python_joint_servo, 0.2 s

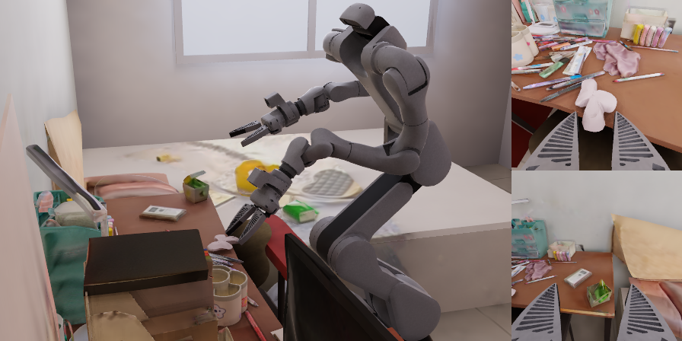R joints -128 3 7 -164 6 -17 5, 341 -252 212, 93 1 -36, 0 -100 -2, 119. L joints 74 -10 21 -130 -10 55 42, 475 122 26, 72 17 -67, 23 -97 0, 61. Camera 988 1681 835, -33 -88 -34, -94 35 0
right.servo_j([-2.232, 0.047, 0.128, -2.864, 0.105, -0.300, 0.092])
right.gripper.move(0.119)
left.servo_j([1.298, -0.177, 0.373, -2.263, -0.171, 0.962, 0.725])
left.gripper.move(0.061)

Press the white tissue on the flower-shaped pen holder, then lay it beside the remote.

left.servo_j([1.284, -0.175, 0.363, -2.248, -0.175, 0.956, 0.718])
left.gripper.move(0.063)
